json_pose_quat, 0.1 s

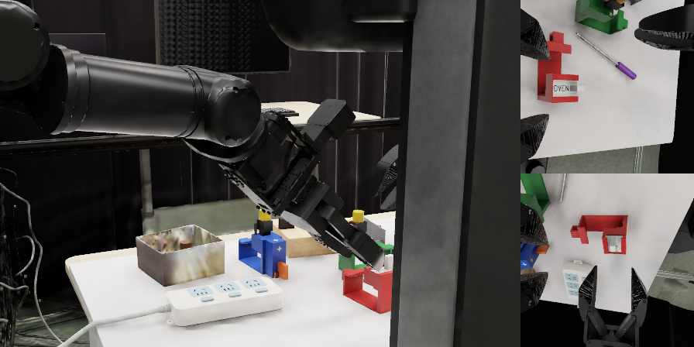R 223 -178 144, -6 77 -64, -13 63 77, 29. L 140 -89 81, 9 -72 -69, -99 -14 1, 59. Camera -599 405 400, 89 -40 -21, -41 -91 0
{"right": {"position": [0.223, -0.178, 0.144], "rotation": [0.001, -0.071, 0.903, 0.424], "gripper": 0.029}, "left": {"position": [0.140, -0.089, 0.081], "rotation": [0.260, 0.694, -0.604, 0.294], "gripper": 0.059}}

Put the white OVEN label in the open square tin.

{"right": {"position": [0.209, -0.176, 0.137], "rotation": [-0.056, 0.051, 0.916, 0.394], "gripper": 0.028}, "left": {"rotation": [0.260, 0.694, -0.604, 0.293], "gripper": 0.060}}
